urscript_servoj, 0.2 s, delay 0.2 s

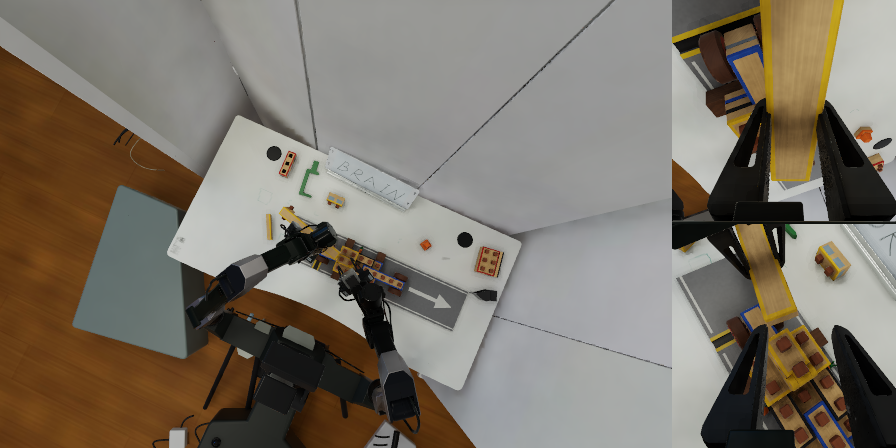R joints 37 101 -51 -23 13 -19, 341 -38 210, 51 69 -52, 84 -54 10, 46. L joints -36 126 -108 50 2 -111, 374 64 151, 22 -20 -96, 94 -22 26, 31. Camera 330 -4 1430, 10 4 -99, 41 -91 0
servoj([0.6438, 1.7603, -0.8860, -0.3955, 0.2198, -0.3356]) # right
rq_move(136) # right
servoj([-0.6227, 2.2024, -1.8910, 0.8749, 0.0311, -1.9435]) # left
rq_move(173) # left

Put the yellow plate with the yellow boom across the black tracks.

servoj([0.5270, 1.8309, -0.8003, -0.5975, 0.5279, -0.5689]) # right
rq_move(137) # right
rq_move(255) # left
